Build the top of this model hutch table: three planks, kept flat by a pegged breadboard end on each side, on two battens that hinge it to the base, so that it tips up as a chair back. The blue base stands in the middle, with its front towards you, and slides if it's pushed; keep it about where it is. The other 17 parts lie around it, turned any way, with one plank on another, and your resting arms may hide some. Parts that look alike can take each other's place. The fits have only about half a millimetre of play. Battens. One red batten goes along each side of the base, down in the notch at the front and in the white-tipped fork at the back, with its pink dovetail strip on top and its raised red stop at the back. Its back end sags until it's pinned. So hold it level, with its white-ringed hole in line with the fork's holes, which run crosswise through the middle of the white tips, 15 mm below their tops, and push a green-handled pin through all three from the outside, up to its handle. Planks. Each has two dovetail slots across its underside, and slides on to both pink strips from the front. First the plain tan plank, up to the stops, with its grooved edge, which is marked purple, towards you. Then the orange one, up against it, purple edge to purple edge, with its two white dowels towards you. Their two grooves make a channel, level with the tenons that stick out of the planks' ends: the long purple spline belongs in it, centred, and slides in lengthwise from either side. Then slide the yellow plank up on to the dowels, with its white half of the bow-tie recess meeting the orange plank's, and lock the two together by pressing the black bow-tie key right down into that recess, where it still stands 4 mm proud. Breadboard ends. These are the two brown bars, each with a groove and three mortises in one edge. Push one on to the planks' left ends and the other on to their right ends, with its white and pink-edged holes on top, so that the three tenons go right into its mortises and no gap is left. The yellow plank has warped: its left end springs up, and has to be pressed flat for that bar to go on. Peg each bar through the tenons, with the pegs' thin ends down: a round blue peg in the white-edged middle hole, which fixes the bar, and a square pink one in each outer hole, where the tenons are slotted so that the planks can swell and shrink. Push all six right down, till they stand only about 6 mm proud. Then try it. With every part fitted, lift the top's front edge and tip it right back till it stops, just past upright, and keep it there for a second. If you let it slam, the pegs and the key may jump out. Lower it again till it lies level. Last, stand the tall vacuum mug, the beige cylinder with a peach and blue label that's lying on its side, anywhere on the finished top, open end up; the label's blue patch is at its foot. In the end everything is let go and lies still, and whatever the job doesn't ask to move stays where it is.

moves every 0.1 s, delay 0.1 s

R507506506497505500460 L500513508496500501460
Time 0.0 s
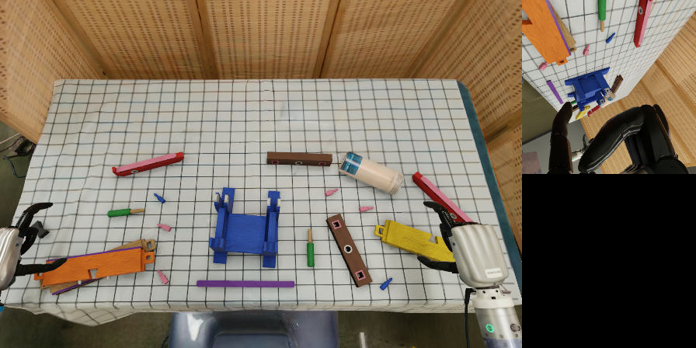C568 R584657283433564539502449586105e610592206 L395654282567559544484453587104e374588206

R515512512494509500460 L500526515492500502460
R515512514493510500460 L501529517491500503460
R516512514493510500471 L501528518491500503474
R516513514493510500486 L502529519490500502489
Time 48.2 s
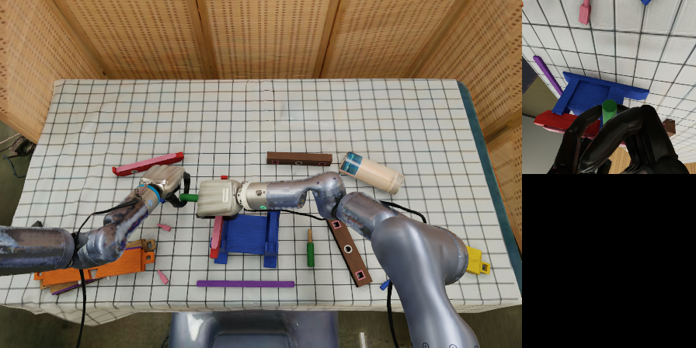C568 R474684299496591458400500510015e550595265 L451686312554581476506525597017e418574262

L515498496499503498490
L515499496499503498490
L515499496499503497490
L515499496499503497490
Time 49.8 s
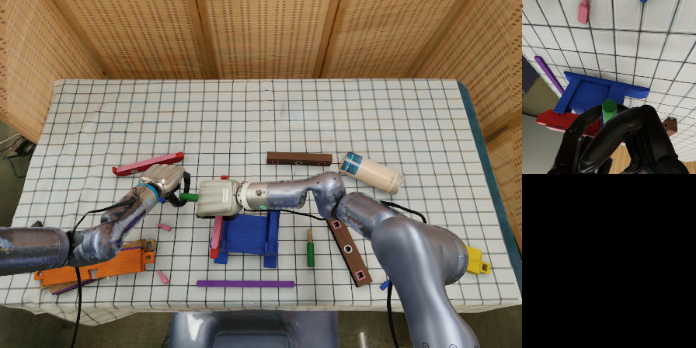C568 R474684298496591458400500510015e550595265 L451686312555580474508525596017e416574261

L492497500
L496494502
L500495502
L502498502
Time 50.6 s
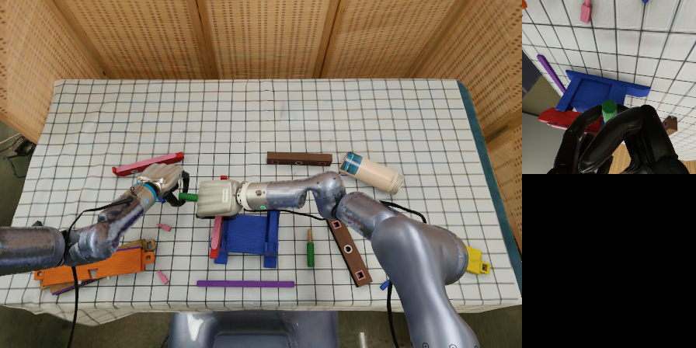C568 R474684298496591458400500510015e550595265 L451685312555579474508526596017e416573261

L509499499
L510499499
L513499499
L515498499
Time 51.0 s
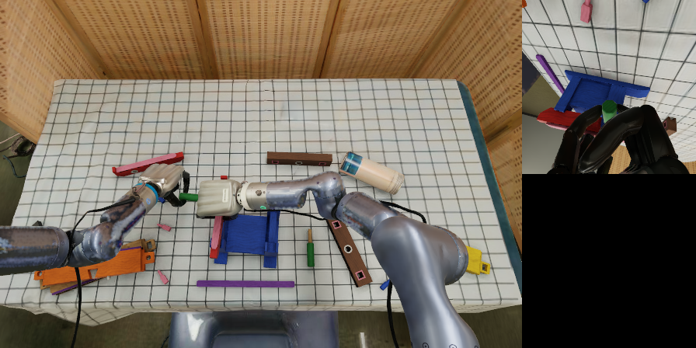C568 R474684298496591458400500510015e550595265 L451685312554580475507526596017e417573261

L517498499500502498490
L516498499500503498490
L516497498500503498490
L516497498499503497490
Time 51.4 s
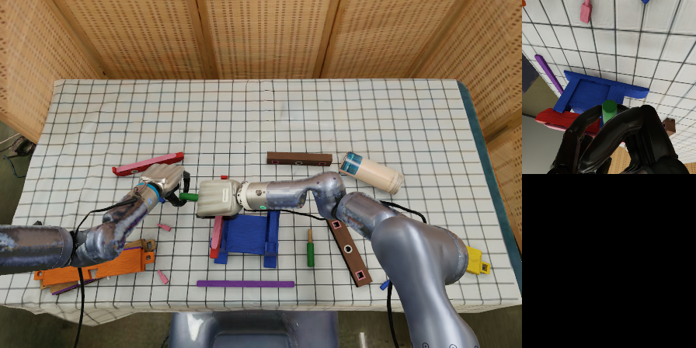C568 R474684298496591458400500510015e550595265 L451685312554581475506526596017e418573262

L516497498499503497490
L516497498500502497490
L516497498500502497490
L516497497500502497490
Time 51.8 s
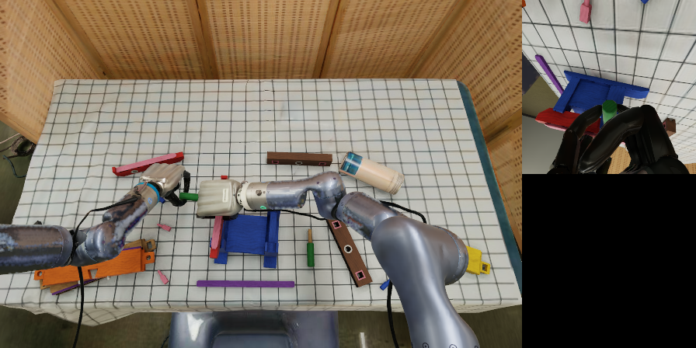C568 R474684299496591458400500510015e550595265 L451685312554581475506526596017e418573262

L516497497500502497490
L516497498499502497490
L516498498499502497490
L516497498500503497490
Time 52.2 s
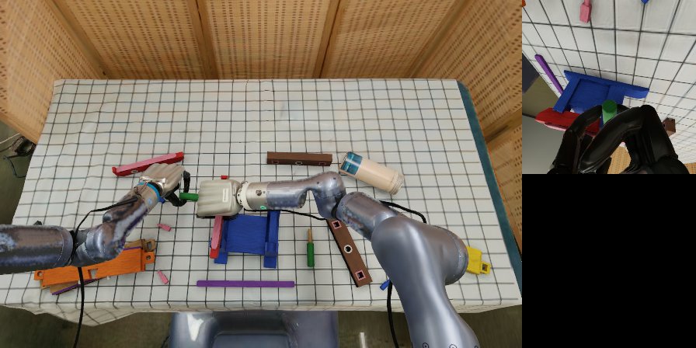C568 R474684299496591458400500510015e550595265 L451685312554580475506526596017e418573262

L516497498500503497490
L515497497500502497490
L515497497499502497490
L516497497499502497490
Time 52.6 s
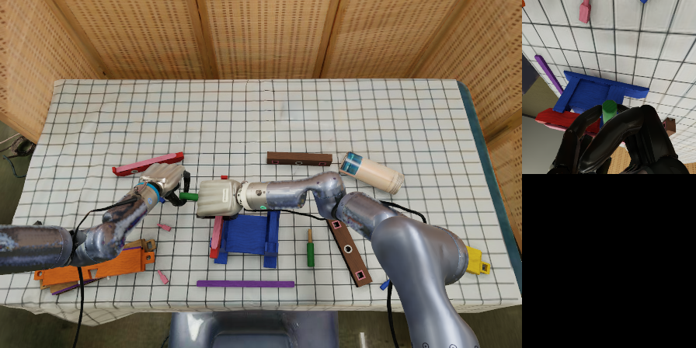C568 R474684299496591458400500510015e550595265 L451685312554581475507526596017e418573262

L506497499499502497490
L497497500500502498490
L494497500
L490499500
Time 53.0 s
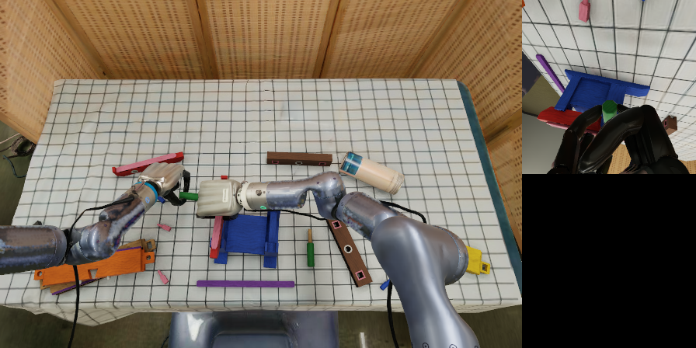C568 R474684298496591458400500510015e550595265 L451684312555579474509526596017e416573261

L491506500
L495513500
L501509500
L503502500
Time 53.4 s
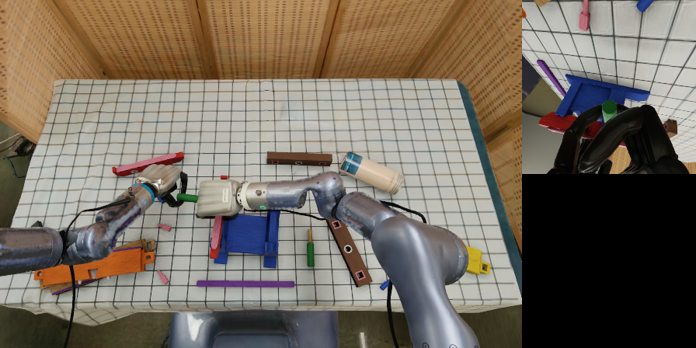C568 R474684298496591458400500510015e550595265 L449687312555579473509526596017e414575261

L507499500
L510499499
L510499499
L513499499
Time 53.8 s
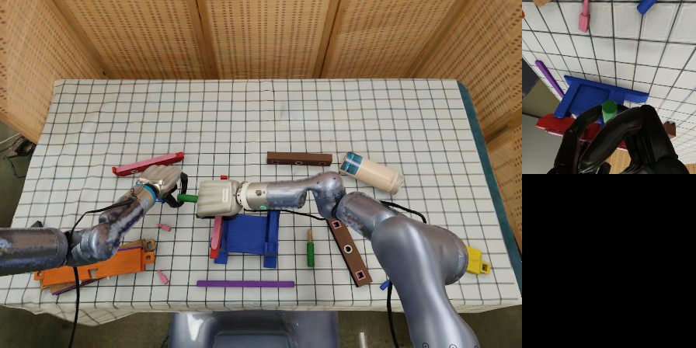C568 R474684298496591458400500510015e550595265 L449688312554580474507526596017e416575261

L516499499
L517499498
L519498498500503498490
L522498497499503497490
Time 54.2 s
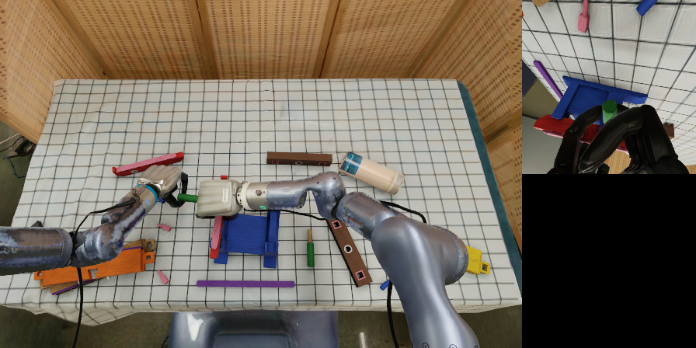C568 R474684298496591458400500510015e550595265 L449688312553581475506526596017e417575262

L523498497499503497490
L522498496499503497490
L521498495499503497490
R498499499 L521498495499503497490
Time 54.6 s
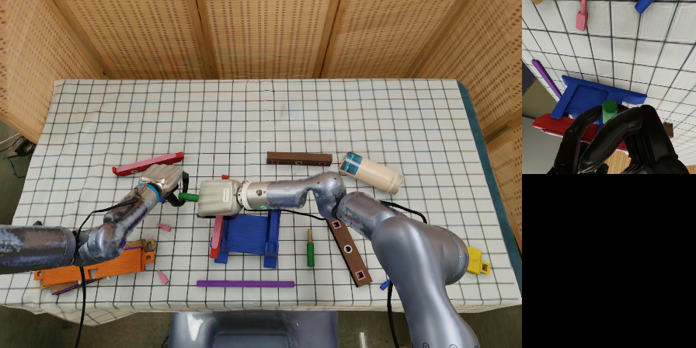C568 R474684299496591458401500510015e550595265 L450688313553581475505526597017e418575262

R498499499 L521498495499503497490
R498499499 L520498495499503497490
R498499499 L520498495499504496490
R498499499 L520498495499504496490
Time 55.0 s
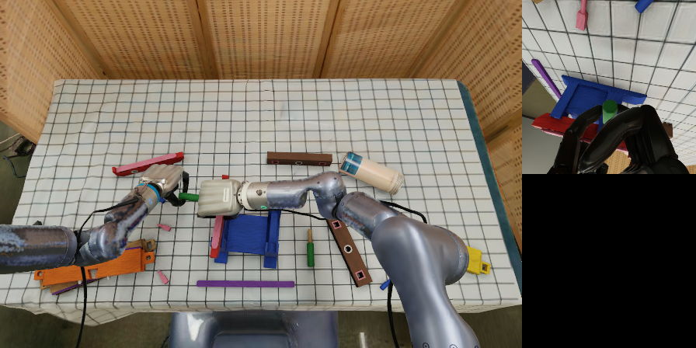C568 R474684299496591458401500510015e550595265 L450688313553581476506525597017e418575262

R498499499 L520498494499503496490
R498499499 L520498494499503497490
R498499499 L520498494499503497490
R498499499 L520498494499503497490
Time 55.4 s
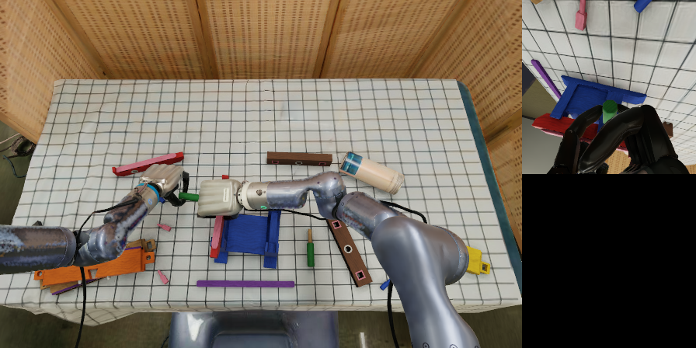C568 R474684299496591458401500510015e550595265 L450688313553581476506525597017e418575262

R498499499 L520499494499503497490
R498499499 L520499494499503497490
R498499499 L500500500500500500490
R498499499
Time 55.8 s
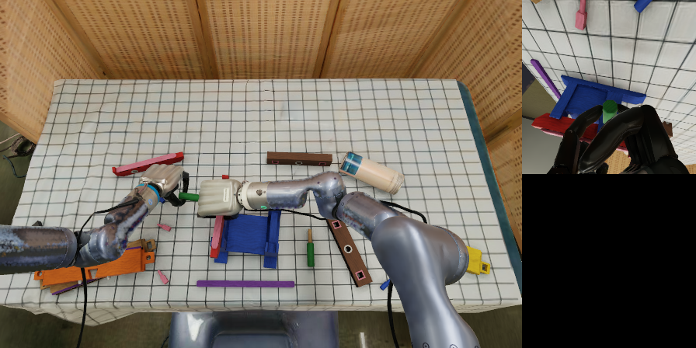C568 R474684299496591458401500510015e550595265 L450688313553581476505525597017e418575262

R498499499 L497500500
R498499499 L497500500
R498499499 L498500500
R498499499 L498498502
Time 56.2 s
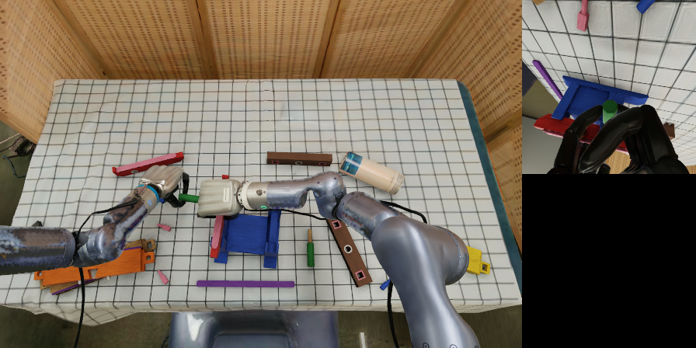C568 R474684299496591458401500510015e550595265 L450688312553581475506526596017e417576262

R498499499 L498498503
R498499499 L493498504
R498499499 L487498504
R499499498 L483497504501498499490
R500499498500501501490 L484495504500498497490
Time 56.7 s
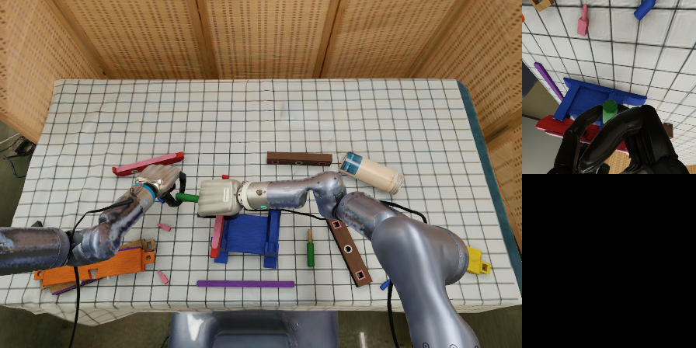C568 R474684299496591458400500510015e550595265 L447688312554581475506525597017e415575261

R500499498 L485495504500498497490
L489497504
R501499500 L492498502
L493497502501499499490
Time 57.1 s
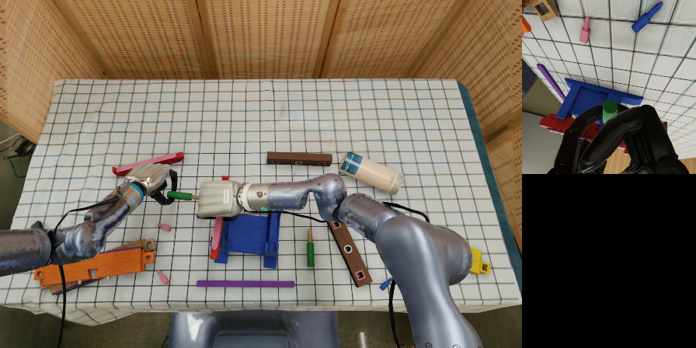C568 R474684298495591458401500510015e551594265 L443687313557579476505525597017e409575259

L491496503
R502500501500502500490 L491497502500499498490
R502500500 L491497503
L491498503
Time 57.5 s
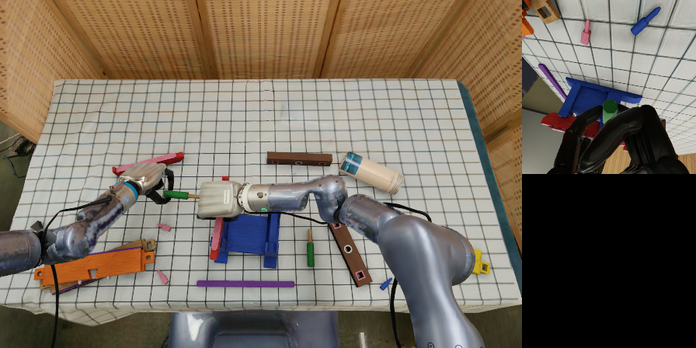C568 R474683298494591458401499511015e552594265 L440686313559577477505525597017e407575257

L495498502
L498498501
L498499501
L498499501
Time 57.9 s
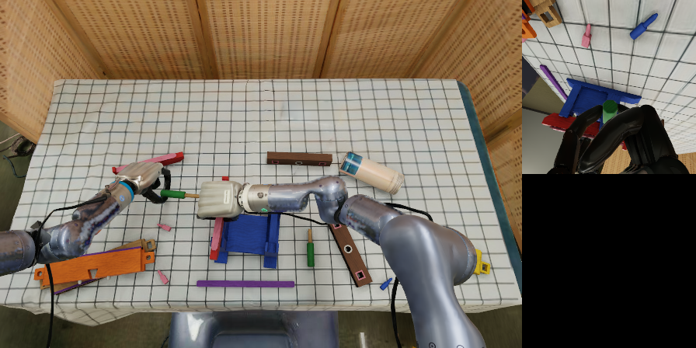C568 R474683298494591458401499512015e552594265 L439685314559577477505525597017e405575256

L498499501
hold
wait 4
R501502500 L508500499500500499490
R501502500 L516501497501501498490
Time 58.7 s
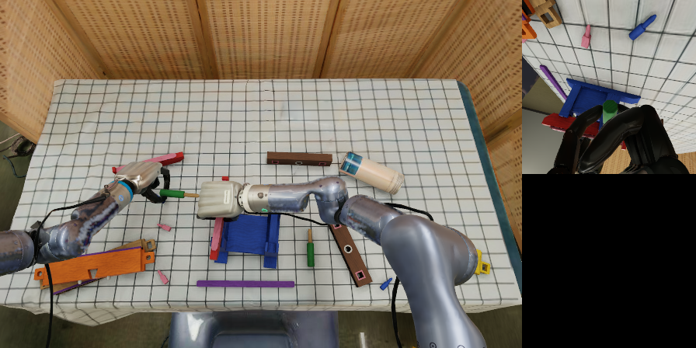C568 R474683298494591458401499512015e552594265 L439685314560577478504525597017e406575257

R501502500 L521501495
R501502500 L520501495500501498490
R500502500 L518501496501501498490
L517501496
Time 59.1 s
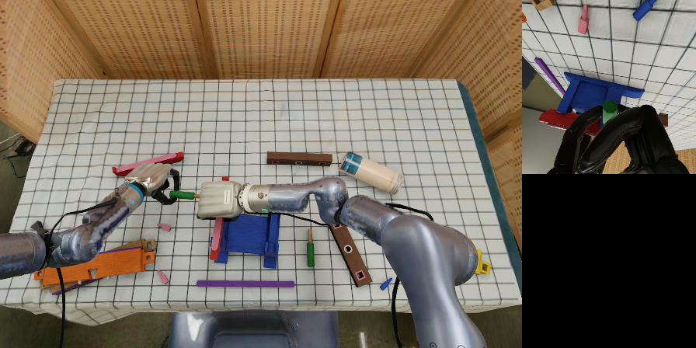C568 R474683298494591458401499512015e552594265 L445685313561576478506523597017e408576258

L513500497
L509501498
L506501498
L508501498
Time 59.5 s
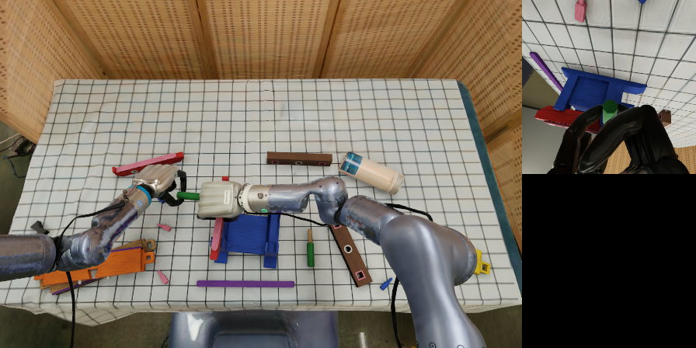C568 R474684298494591458401499512015e552594265 L450685312562576479506523597017e410576259

L510501498
L513501497
L515501496
L514501495
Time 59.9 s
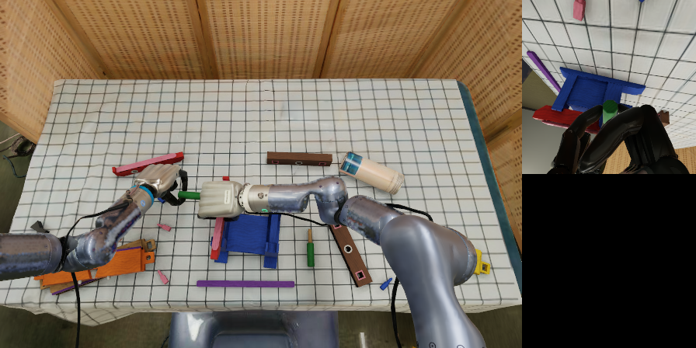C568 R475684298494591458401499513015e552594265 L450685313561577480504522597017e412576260

L516500495499503498490
L518500494499503498490
L518500494499503498490
R499499499 L517501494499503498490
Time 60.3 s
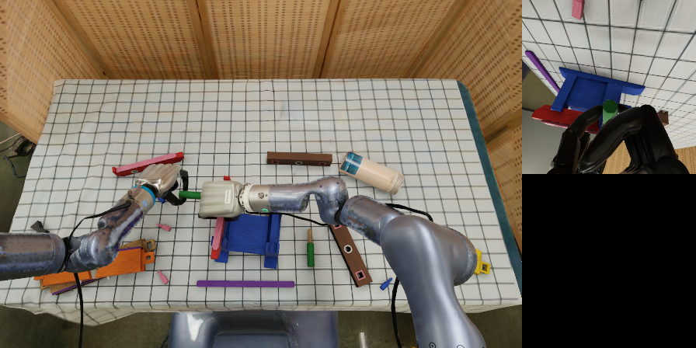C568 R475684298495591458401500513015e552594265 L451685313561577481504521598017e413576260

R498498499 L516501494499503498490
R498498499 L516500494498503498490
R498498498 L516500493498503498490
R498498499 L516500493498503498490
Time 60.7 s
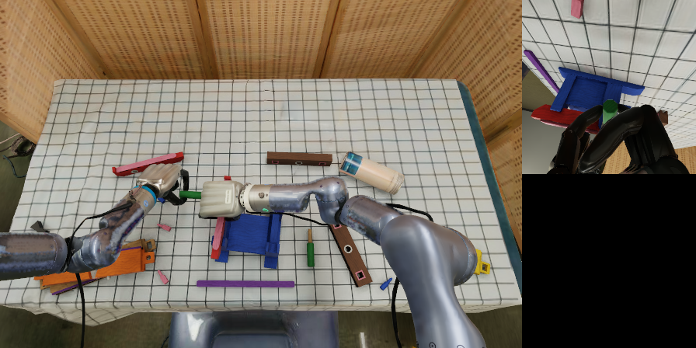C568 R475684298495591458401500513015e552594265 L451685313561577481503522598017e414577261

R498498499 L516500494499503498490
R498499499 L515500494499503498490
R498499499 L515500493499503498490
R498499499 L515500493498503498490
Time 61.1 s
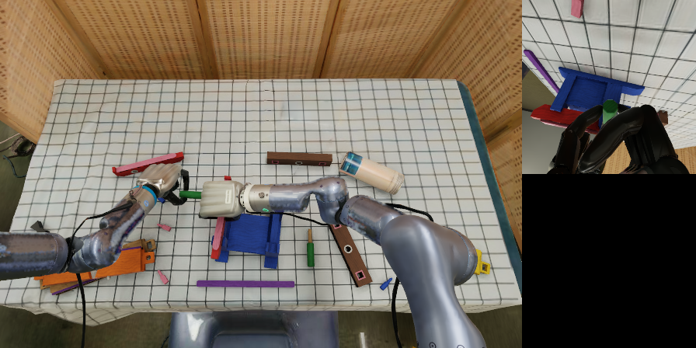C568 R475684298495591458401500512015e552594265 L451685313561577481503521598017e414576261

R498499499 L515501494498503498490
R498499499 L515501494498504498490
R498499499 L515501494499504498490
R498499499 L515500493499503498490
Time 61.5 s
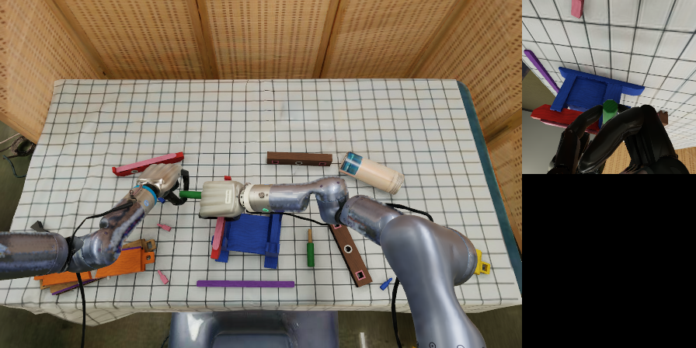C568 R475684298495591458401500512016e552594265 L451685313560577481503522598017e414576261

R498499499 L515500493498503497490
R498499499 L515501493498503497490
R498499499 L515501493498503498490
R498499499 L515500493498503498490
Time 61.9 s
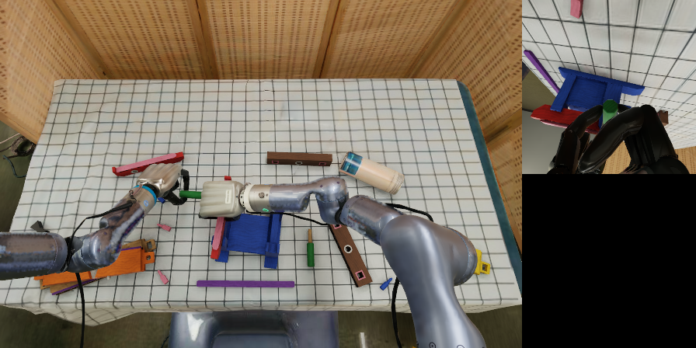C568 R475684298495591458401500512016e552594265 L451685313561577481503521598017e414577261

R498499499 L515500493498503498490
R498499499 L515500493499503498490
R498499499 L515500493499503498490
R498499499 L515501493498503498490
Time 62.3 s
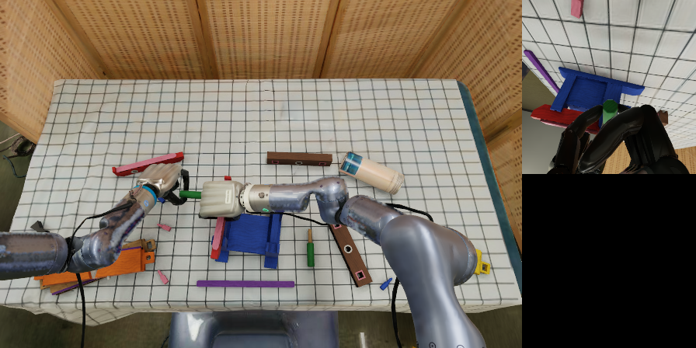C568 R475684298495591458401500512016e552594265 L451685313560577481503521598017e414576261

R498499499 L515501493498503498490
R498499499 L515501493498503498490
R499499500 L507500497499504498490
R501498500500501500490 L500500500499504498490
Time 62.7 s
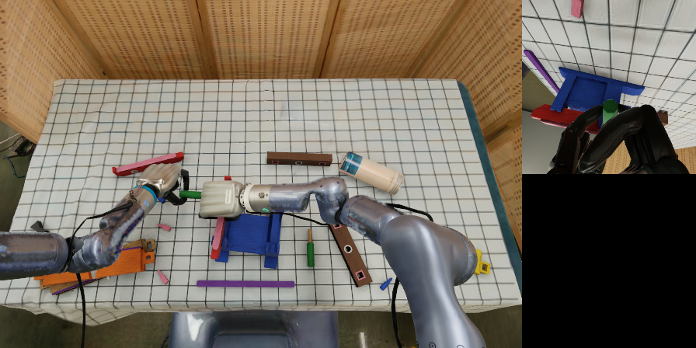C568 R475684298495591458401500512016e552594265 L451685313560577481504521598017e413576260

R501498501 L493500501498504498490
R502499502499502500490 L487500503499503499490
R502500503 L486501503508501499490
R502500503 L491502501516500498490
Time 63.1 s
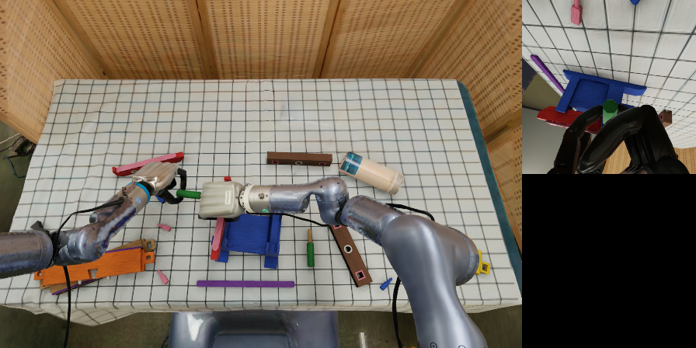C568 R475684298495591458401500512016e552594265 L447685315561577481509518598017e407580257

R502500503 L494504498518500497490
R502500503 L493503499518500497490
R502500503 L492502500519499497490
R502500503 L492502500519499497490
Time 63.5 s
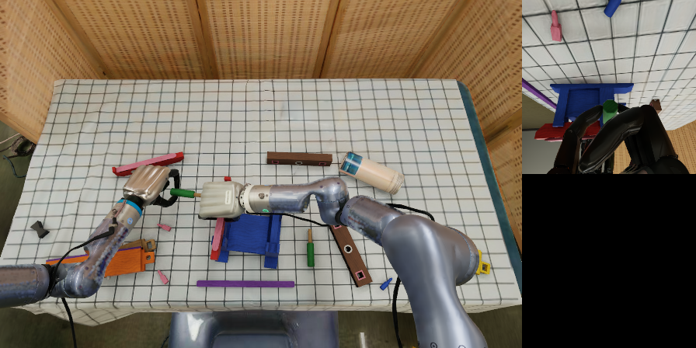C568 R475684298494590458401500513016e552594265 L445685315563577499510494599017e399592252

R502500503 L493503499517500497490
R502500503 L493504499516500498490
R502500503 L495503499511500499490
R502500503 L495503498511500499490
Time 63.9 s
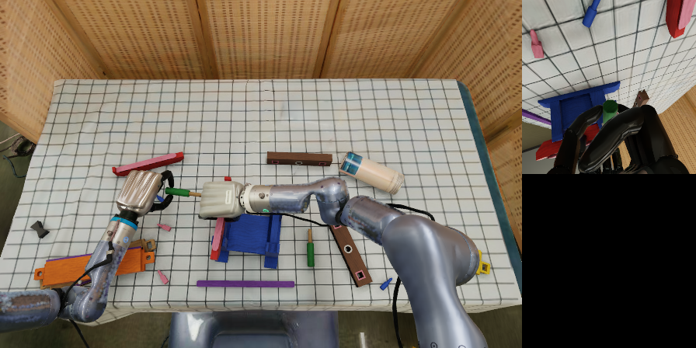C568 R475684298494590457401500513016e553594265 L442685315566573518509468595017e397608245

R502500503 L494501501515500498490
R501500502 L495504499511499499490
R501500502 L499504498504500500490
L501502499
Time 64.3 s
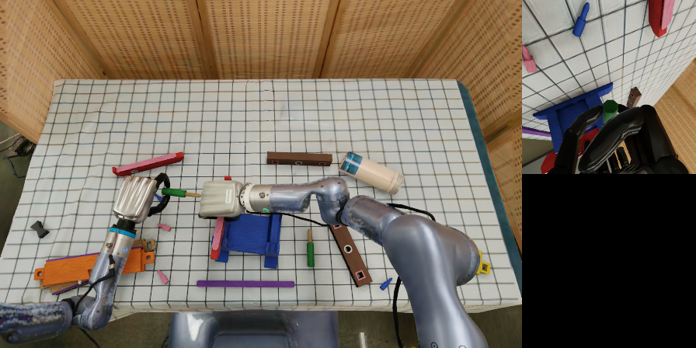C568 R475684298494590457401499514016e553594265 L440686315567568529508455589017e398617241

hold
hold
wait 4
L507499499500499500490
L514499499
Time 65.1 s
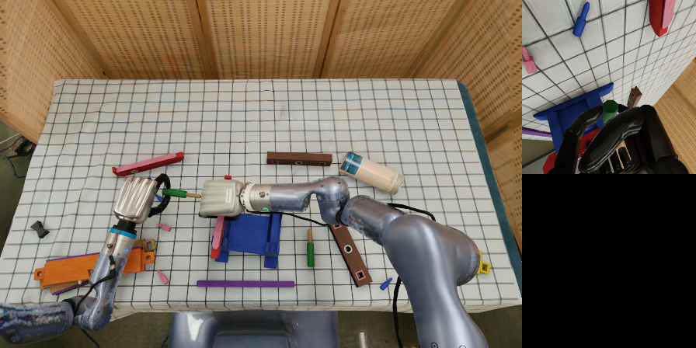C568 R475684298494590458401500514016e553594265 L440686315566569529508455589017e399618241

L518498499500499499490
L515497499
L512497499500499499490
L510498500
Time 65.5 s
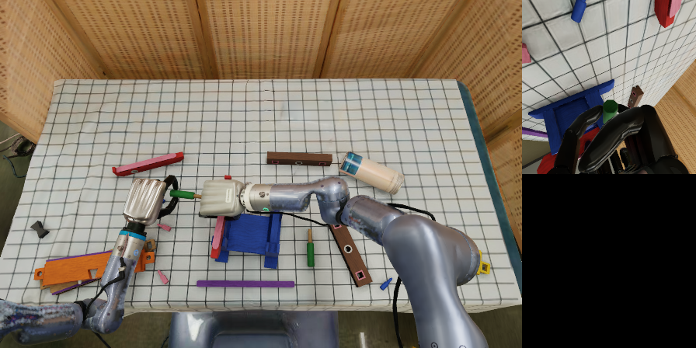C568 R475684298494590458401500514016e553594265 L446686314566569529507455589017e400619241

L509499500
L507498500
L507498501
L508498501
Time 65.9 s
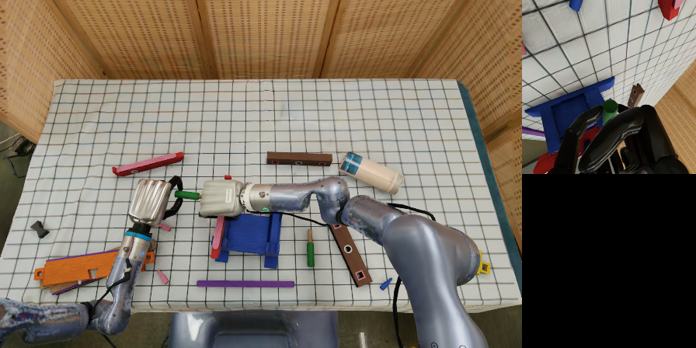C568 R475684298494590458401500514016e553594265 L448686314566569530506455589017e401619242

L508498500
L504498500
L502498501
L501499501
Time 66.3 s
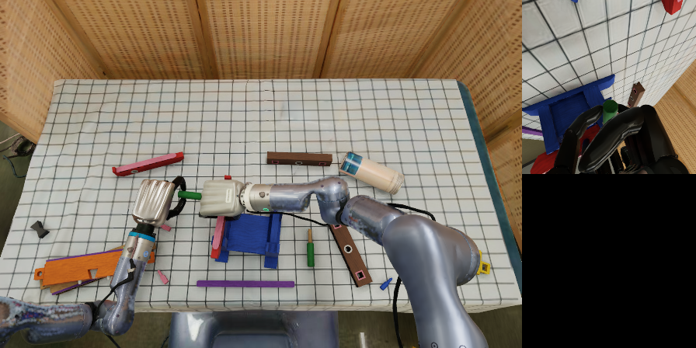C568 R475684298494590458401500514016e553594265 L450686314566569530506455589017e402620242

L501499501
L500498502
L500498502
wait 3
L503500500
L506500499
